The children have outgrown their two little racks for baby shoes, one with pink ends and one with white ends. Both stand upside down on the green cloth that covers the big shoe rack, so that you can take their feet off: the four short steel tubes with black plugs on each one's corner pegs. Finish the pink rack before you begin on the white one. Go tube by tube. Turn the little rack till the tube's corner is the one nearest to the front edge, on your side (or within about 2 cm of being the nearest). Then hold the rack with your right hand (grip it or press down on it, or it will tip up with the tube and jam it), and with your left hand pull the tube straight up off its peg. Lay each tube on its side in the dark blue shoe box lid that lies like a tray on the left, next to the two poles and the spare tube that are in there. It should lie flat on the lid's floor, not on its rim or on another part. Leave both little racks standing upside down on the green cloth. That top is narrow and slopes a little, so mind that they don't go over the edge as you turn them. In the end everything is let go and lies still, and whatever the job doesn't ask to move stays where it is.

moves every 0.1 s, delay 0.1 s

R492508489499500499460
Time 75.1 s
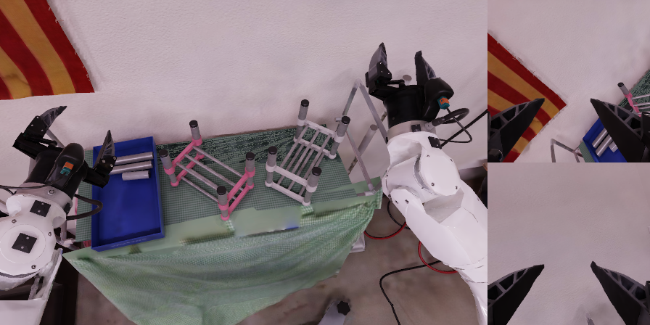C561 R571608371505481598596530500088e615654255 L423619339507520598572566481088e423599196

R485516478498500498460
R473526465496498497461
R468532457495498497480
R463535453495498496491
R461536453495498496500
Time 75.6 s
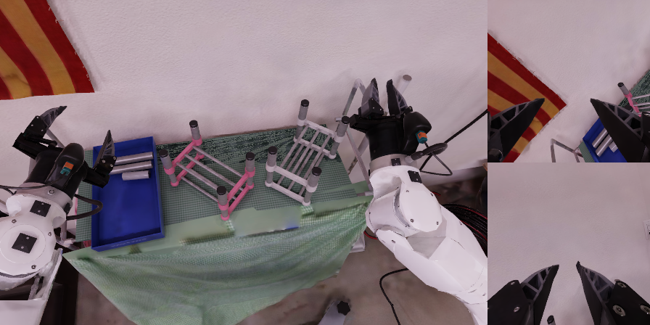C561 R559620355505488599597525499036e615660252 L423619339507520598572566481088e423599196

R459537454494497496500 L512505496499501497460
R459537455494497496500 L524510492498502493460
R459538458494498495500 L541517485497503488467
R457539459494498495500 L550520481497504486486
R456540461493497496500e467528490 L557522479496505485495
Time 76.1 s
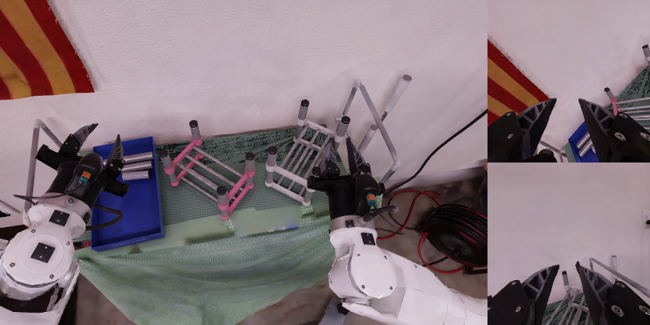C561 R539639333502498600599517498036e607669249 L437626333513523596580555476042e421602193

R454541463493497496500e463531485 L556522478496505484500
R454545467492498496500 L557522477496505484500
R453546470492498495500 L556523477496505484500
R453545473493498495500e459523479 L558524477495505484500
R452545475493498495500e456524473 L557525477495505484500
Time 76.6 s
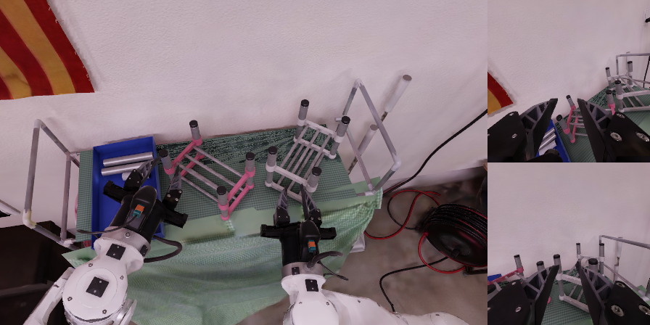C561 R516659318499508600600509500036e589680243 L465637322527525593590528466041e419607190

R451549477491498495500 L557525480495505483500
R451547480492498495500 L555526483495505482500
R452546483494499496500e458508476 L542522492495506485500
R452546485494499495500e456507472 L528519499495505487500
R461540487493499496500 L512510503497502493500
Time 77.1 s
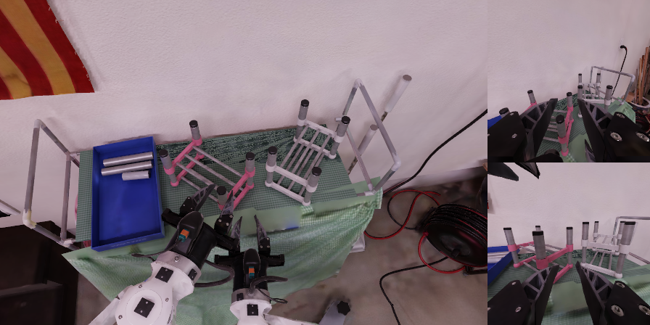C561 R492682309498521598600501502036e570686233 L488647316542522588591498458041e419608194

R471528491496500498500 L504505501
R485514496
R494505498e494502492
Re498503493
R500502500
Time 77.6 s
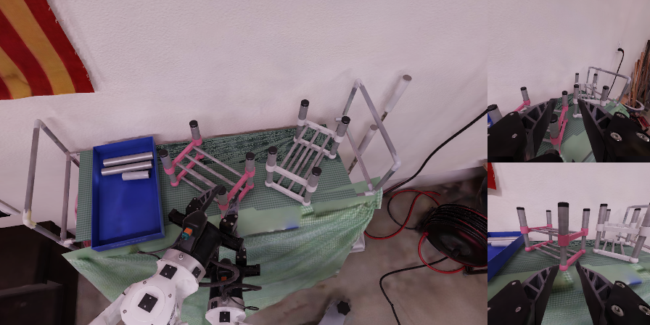C561 R484689307498524597600499502036e561686228 L489648316543522588590496457041e420608196

hold
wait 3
R498502512
R496503524
R496504536
R495505542500500500500
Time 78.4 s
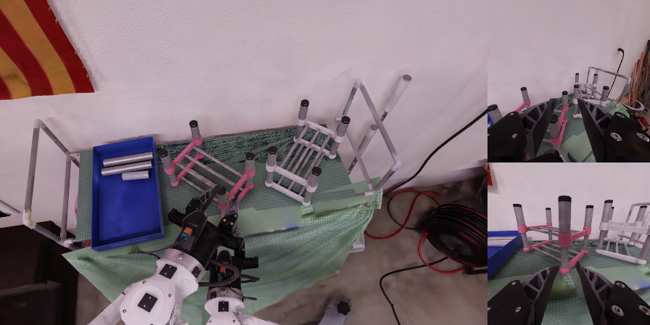C561 R483690313498524597600499502036e559684230 L489648316543522588590496457041e420608196

R497505537
R499505529
R499503516500500500464
R501501507500500499464
R499499501500500500477
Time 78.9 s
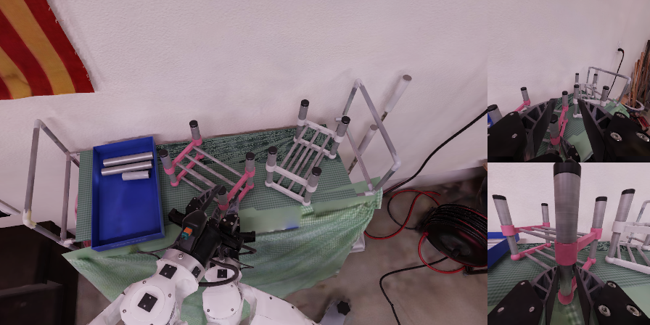C561 R482693327498525597600499502016e556679235 L489648316543522588590496457041e420608196

R500500500500500500484
R500500500500500500484
R500500500500500500484
R505499503500494500490
R510498505500488501490
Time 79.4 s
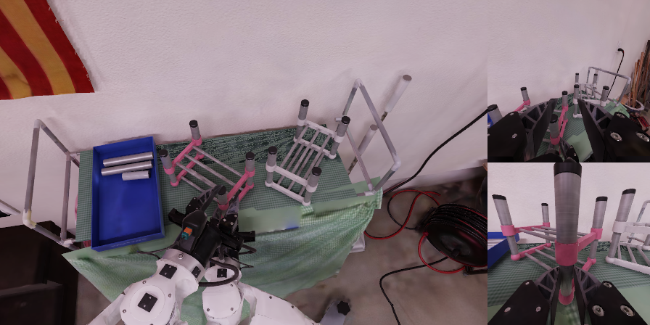C561 R482693328495525597600499506016e562680237 L489648316543522588590496457041e420608196

R518499508500481501490
R520498511500475502490
R523498515500473502490
R523498517501473502490
R520499519501475501490 L504508507
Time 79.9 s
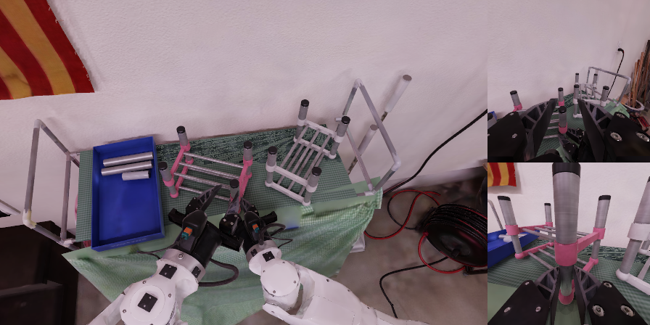C561 R489693332456525586590503545016e585682241 L489648316543522588590496457041e420608197

R518499519501476501490 L508516515
R513500516501481500490 L511529523
R511501513501487500490 L512537528
R505500507500494500490 L510536523
R503500504 L508529517
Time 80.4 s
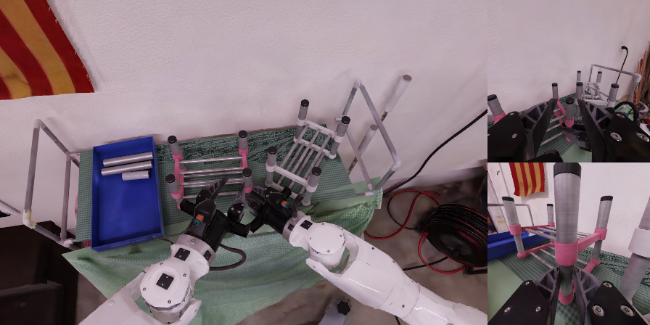C561 R494693338428524566568504573016e602674247 L493659327543522588590496457041e425607210

L504515509
L502506502
hold
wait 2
L506510509
L510520518
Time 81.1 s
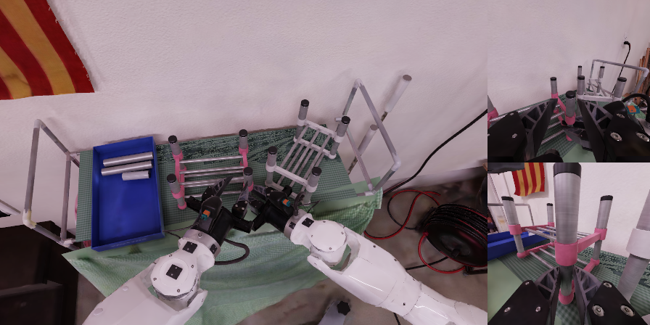C561 R494693339428524566568503573016e602673248 L494664330543522588590496457041e429609218

L513525522
L513522521
L510513513500501500460
L505506505500501500460
L501501502500500500473
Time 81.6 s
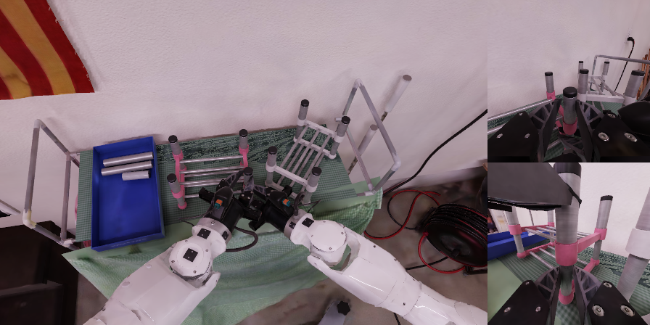C561 R495693339429524566568503573016e602673248 L499671338543522587590496457024e434612226

L499500501500499500480
L499491501500499500480
L499481502500500500480
L499475503500501502490
L500472503501501504490
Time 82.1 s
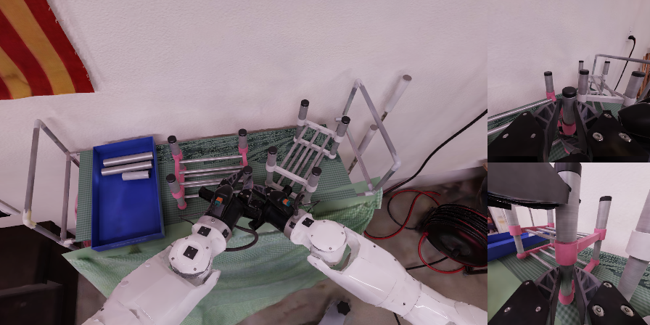C561 R494693339428523566568503573016e602673248 L499670338543525587590496457021e434610226

R501503500 L490470506498502512490
R500502499 L479471508494503519490
L457473512493504524490
L443477514493505527490
R500500499500500500524 L431486515493503525490
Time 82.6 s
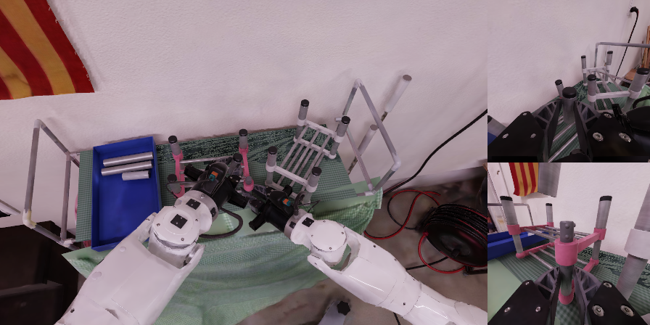C561 R495693339429524566569503573016e603673247 L485659341537549579583521448021e436598222

R500499498500500500524 L431492513494503523490
R510496490500500500520 L430502509493503522490
R520493481 L431506507493503521490
R518493477500502500500 L431511505493502521490
R510494476500503500500 L432516503493502520490
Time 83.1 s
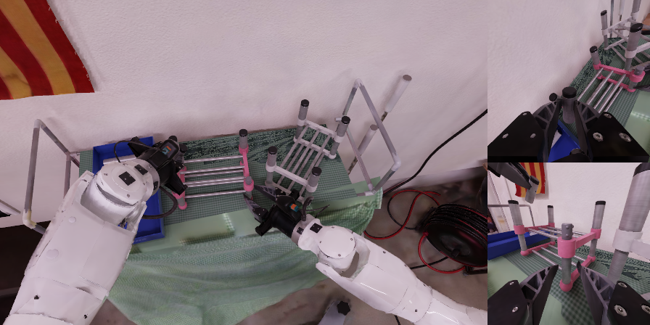C561 R500692334430524567569503572039e607674245 L454659346522567571568542440021e441594224

R483494468500505501500 L435520500493503520490
R462496463500508500500 L435524498493503521490
R436496464500506501500 L437529496492503522490
R428497475500506501500 L439533494491504523490
R426500492499506500500 L447540493490504525490
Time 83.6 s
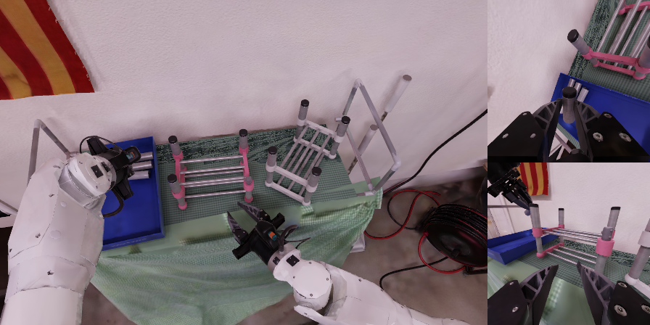C561 R485690321439524576578502562039e597680242 L422670345498579562545556430021e445600232

R426501502499506500500 L452544492490504527490
R445501511500505500500 L473538494491505522490
R460503513500504500500 L487530496493504517490
R482503511 L496515499496502509490
R493500503 L500507499498500503490
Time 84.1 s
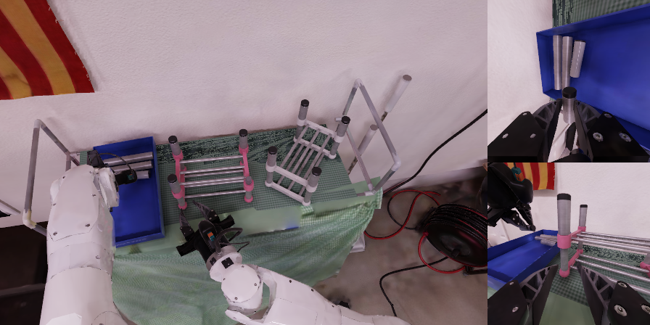C561 R458691324447524581584503555039e567677243 L405686343472581552519558421021e450609239

hold
R499498500
hold
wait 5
R493502511 L501512499
R485504522 L501524499
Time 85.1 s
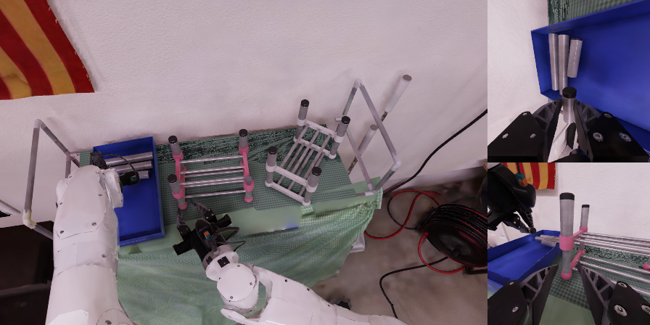C561 R456691326446524581584503555039e562675244 L405688344470580552517558421021e451611240

R485505526 L503531497
R486505523 L503529498
R492504514500500499461 L502516500500501499514
R497502506500500499461 L502508500500501499509
R500501502500500500474 L501501501500500500507
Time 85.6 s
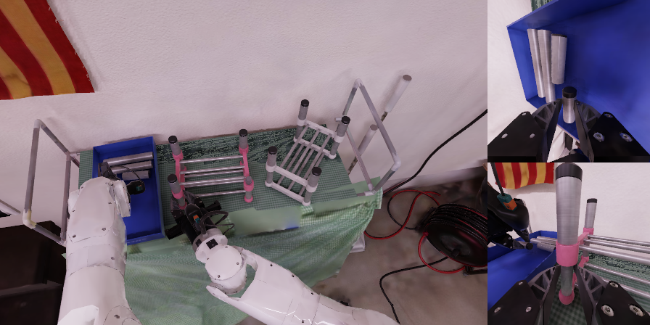C561 R451693335446524581584502555021e554668245 L406698343471581552517557420026e451615241

R500501500500500500484
R500501500500500500484
R500501500500500500484
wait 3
R503500497500495500490 L500487500
R507499495500489501490 L500474500
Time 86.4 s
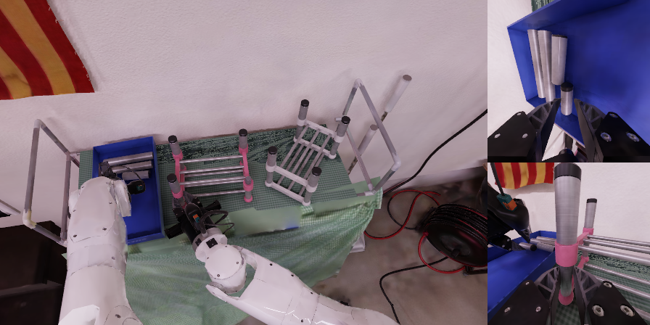C561 R451693335445524580583502556016e556668246 L406698343471581551517557420030e451615241

R513498492500483501490 L498465501
R516498490500478501490 L497467500
R519498490500476502490 L497481499
R521498491500475501490 L498493499
R521499493500477501490 L498501498
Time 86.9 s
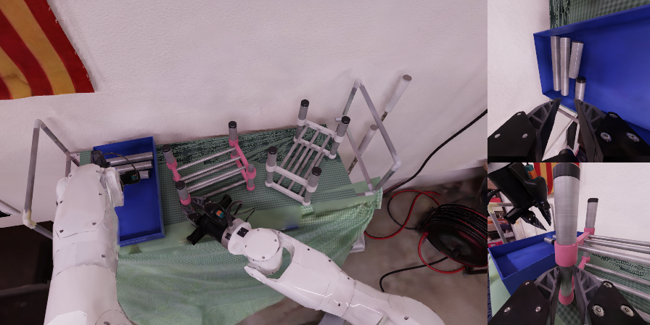C561 R457693328417523550552505585016e574670252 L406686343471581552517557420030e451608239

R521499494500478501490 L498500499
R516500496500483501490 L498499499
R513501500501489500490 L498499499
R507501501500496500522 L498499499
R504501502500502500522
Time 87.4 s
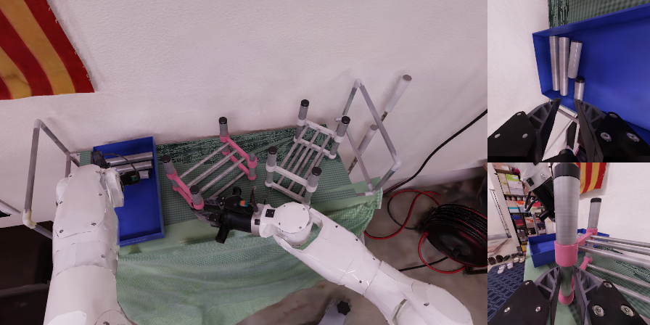C561 R463693325406521526528505596019e582667255 L406686343471581551517557420030e451608239

R501500502500514499518
R499499499500524499500
R497498494500531499500
R498499497500537499500
R497497496500539499500
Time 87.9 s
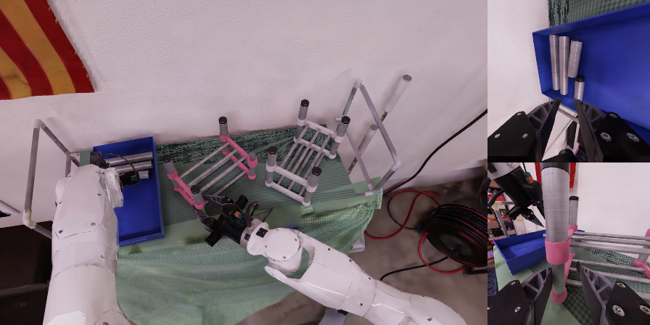C561 R466693329431524568570502571037e578673249 L406686343471581551517557420030e450607238

R498498497500539499500
R499499498500533500500 L511493494502499496511
R501502499499526500500 L521486488504498493511
R502502500499516499463 L536474482507496486507
R499500499499507500463 L547468478509495482500
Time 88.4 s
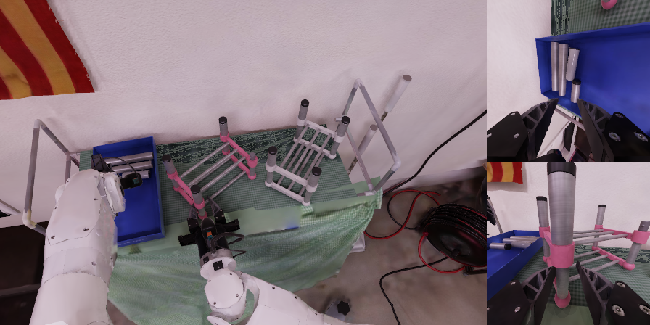C561 R467693329473525593596500528030e558677239 L411683339475581553523559422040e448601234

R501498501500503500476e497494505 L553465477512494479500
R501497502500501500484e501495507 L555467477513493477500
R506497501501495500484 L557470477513492476500
R511497500501489501484 L558472478513492475500
R519497500501482502490 L561476479514493474500
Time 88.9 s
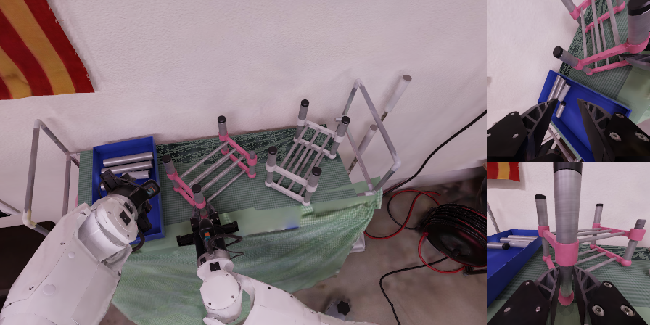C561 R468693329470525592595500531016e563676242 L440668326499573569559556442040e436589211

R522497499500477502490 L561479481514492473500
R526496501500475502490 L562484483514492472500
R526496503501474502490 L562487486514492473500
R527496507501474501490 L560494489514492473500
R526497509501475501490 L559499492513493473500
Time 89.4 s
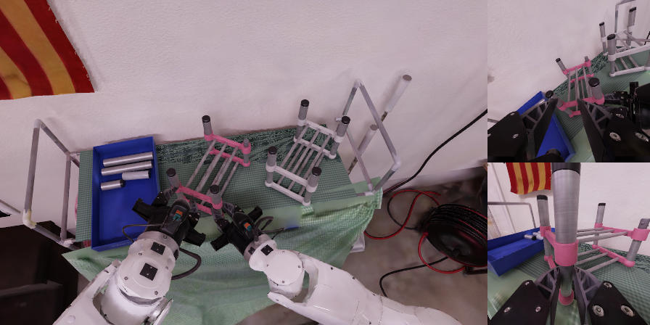C561 R478693328430524567570504572016e590675248 L469658319515548587588533466040e426596201

R523497510501476501490 L553508498511493473500
R521498511501477501490 L548512503511493474500
R517499511500483501490 L533517507508495481500
R512499509500488501490 L521519509505497486500
R506499505500494501490 L508511507502498493500
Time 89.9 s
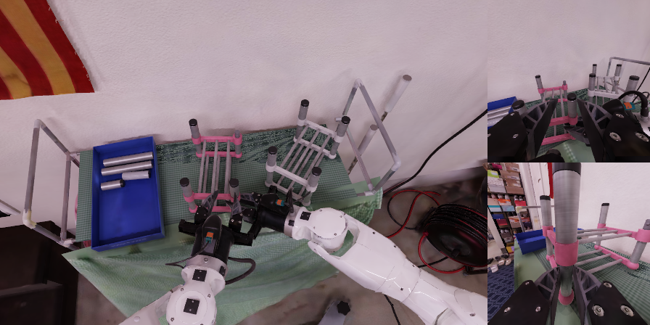C561 R486693330410522536538505592016e601667253 L488661321519523595598499481040e426604210

R502499503 L504506502
L502500501
L501500501
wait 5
L503510511
L506520521
L508524524
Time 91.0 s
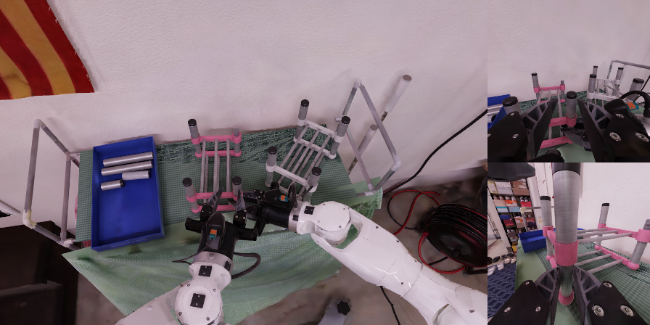C561 R487693331409522535537505593016e601666254 L489666326519522596598497481040e429607217

L508522524
L505513515500500500460
L503507506500500500460
L501501501500500500473
L499500500500500501480
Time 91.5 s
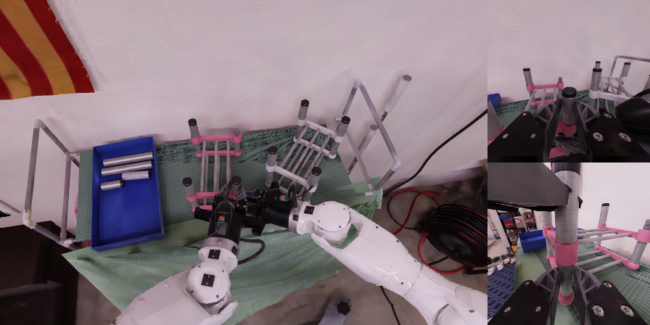C561 R487693331409522536538505592016e601666254 L492671332519522596598497481021e434610225

L499491500500500501480
L499481501499500500480
L499476502499501502490
R502502502 L501473503500503504490
R503505502 L498469504496506511490
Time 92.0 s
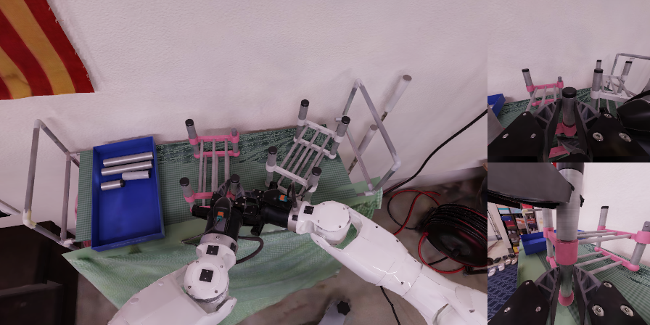C561 R486691331409521535537505593016e601666254 L491667332519528594598501480021e433605222

R503505502 L494467504491509517490
R504505503 L479460508489511521490
R503504503 L464464509487511525490
R501501500500500499524 L446470510487510526490
R501500500501500500524 L437475511487510526490
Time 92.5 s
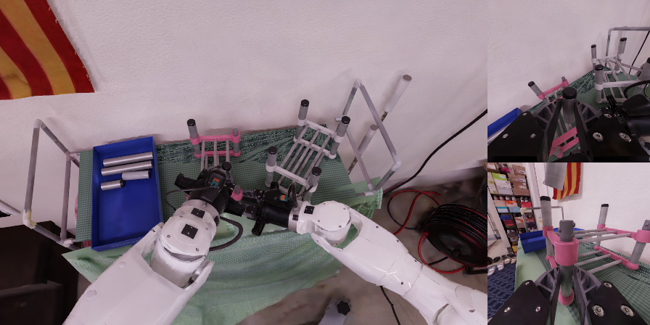C561 R487693331409522536538506592020e602666253 L480655334522558579584529455021e436593216

R513495494501500500520 L428488510487508523490
R525493489 L427497509488508521490
R524494489500504500500 L426510506489507520490
R516495489500508500500 L429517505490506518490
R498496473500517500500 L432527503490506517490
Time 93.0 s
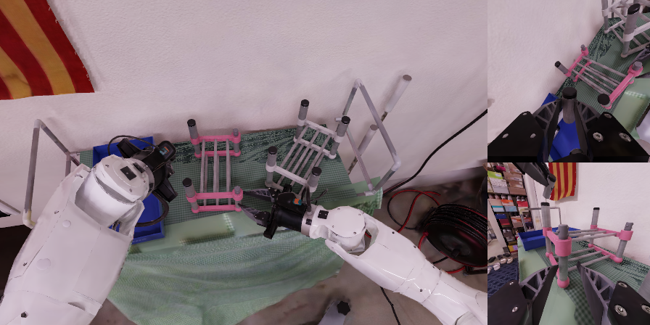C561 R495691328412523542544504590039e608668250 L445656338508578562561545435021e442589221

R487495463500525499500 L434531502490506517490
R461496455499526500500 L437539499489506517490
R465495471500516501500 L463526499493503511490
R453496471500517501500 L464529498493503511490
R448501496500528498500 L458538499490507516490
